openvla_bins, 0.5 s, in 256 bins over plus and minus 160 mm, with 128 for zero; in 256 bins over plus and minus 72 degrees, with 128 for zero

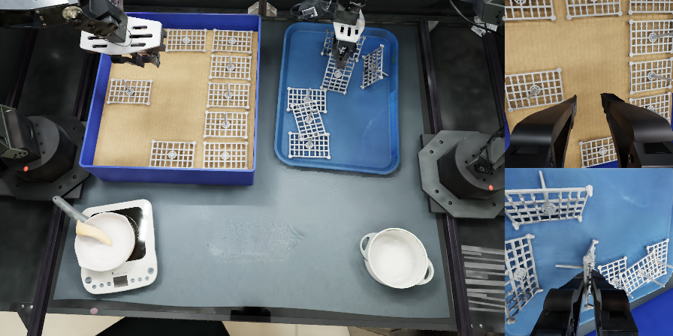R 204 -244 873, -8 63 77, -22 74 -63, 3. L -206 -211 735, 22 12 97, 97 5 -23, 23. Camera 813, 0 -32 -95

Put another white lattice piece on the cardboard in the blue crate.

118 112 50 143 129 116 0 183 112 116 111 142 108 117
